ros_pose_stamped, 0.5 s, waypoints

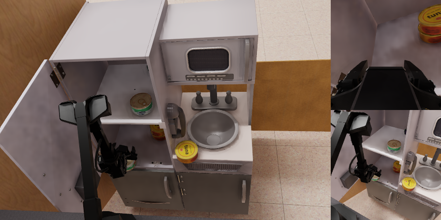R 371 104 81, 84 22 -50, 3 -93 -35, 56. Camera -201 -250 891, 67 21 -72, 14 -98 -15
pose: {position: {x: 0.3714, y: 0.1039, z: 0.0808}, orientation: {x: -0.864, y: 0.073, z: -0.470, w: 0.165}}
gripper: {position: 0.0556}

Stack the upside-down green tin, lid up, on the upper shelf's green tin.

pose: {position: {x: 0.3332, y: 0.0884, z: 0.0708}, orientation: {x: -0.802, y: 0.230, z: -0.484, w: 0.265}}
gripper: {position: 0.0560}
